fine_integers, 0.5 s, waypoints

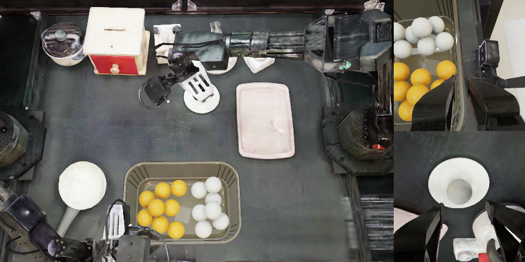R 127 -32 78, 9 -13 -99, 84 54 1, 48. L -258 64 127, 6 -71 -71, -100 1 -9, 7. Camera -294 -12 867, 35 -2 -93, -3 -100 1
12659,-3189,7803,14416,26270,-1037,4827,-25839,6382,12671,17427,-18298,8159,670

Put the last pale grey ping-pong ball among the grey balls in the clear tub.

12844,-3655,6843,14356,26187,-1337,4948,-25839,6384,12665,17429,-18296,8176,0
